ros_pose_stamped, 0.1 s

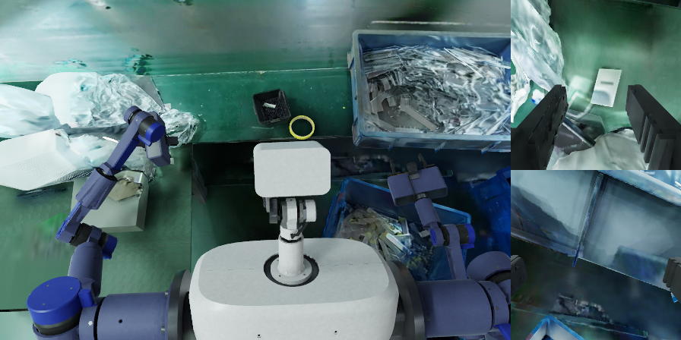R 437 -435 95, 93 -1 -37, 10 -95 29, 82. L 516 344 75, 7 -8 -99, -99 -16 -6, 33. Camera 14 59 1218, 35 -1 -94, -4 -100 -1
right_pose: {position: {x: 0.4373, y: -0.4351, z: 0.0947}, orientation: {x: 0.818, y: 0.126, z: 0.554, w: 0.092}}
right_gripper: {position: 0.0820}
left_pose: {position: {x: 0.5164, y: 0.3438, z: 0.0755}, orientation: {x: 0.760, y: -0.648, z: 0.053, w: 0.007}}
left_gripper: {position: 0.0335}

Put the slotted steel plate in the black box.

right_pose: {position: {x: 0.4373, y: -0.4351, z: 0.0947}, orientation: {x: 0.818, y: 0.126, z: 0.554, w: 0.093}}
left_pose: {position: {x: 0.5093, y: 0.3599, z: 0.0565}, orientation: {x: 0.704, y: -0.710, z: 0.015, w: 0.001}}
left_gripper: {position: 0.0310}
